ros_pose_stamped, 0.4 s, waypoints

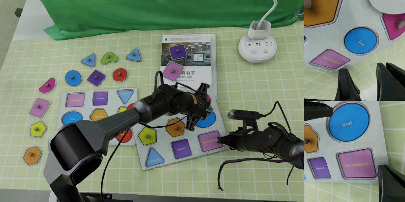R 227 -141 24, 25 39 -88, 9 -92 -38, 1. L 304 -74 91, 20 -49 -85, 86 -33 39, 7. Camera 1 -5 837, 41 13 -90, 6 -99 -12
right_pose: {position: {x: 0.2265, y: -0.1409, z: 0.0241}, orientation: {x: -0.970, y: -0.017, z: -0.133, w: 0.200}}
right_gripper: {position: 0.0011}
left_pose: {position: {x: 0.3038, y: -0.0739, z: 0.0913}, orientation: {x: 0.813, y: 0.514, z: -0.049, w: 0.271}}
left_gripper: {position: 0.0071}

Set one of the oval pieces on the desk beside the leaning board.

right_pose: {position: {x: 0.2258, y: -0.1398, z: 0.0213}, orientation: {x: -0.971, y: -0.023, z: -0.129, w: 0.198}}
right_gripper: {position: 0.0018}
left_pose: {position: {x: 0.3031, y: -0.0861, z: 0.0738}, orientation: {x: 0.816, y: 0.511, z: -0.053, w: 0.263}}
left_gripper: {position: 0.0018}
